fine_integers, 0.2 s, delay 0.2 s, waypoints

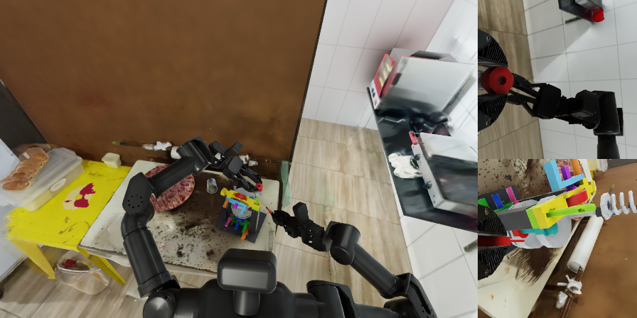R 412 -137 266, 66 55 -51, 63 -78 -2, 12. L 456 -43 422, -34 -80 -50, -92 39 0, 31. Camera -121 26 1207, 68 1 -73, 4 -100 2
41184,-13713,26556,-23238,-8135,-13213,1156,45570,-4274,42233,12083,-18120,6902,3148

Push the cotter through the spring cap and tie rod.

41611,-14139,29565,-22149,-9724,-12713,0,45572,-4278,42246,12120,-18095,6928,0
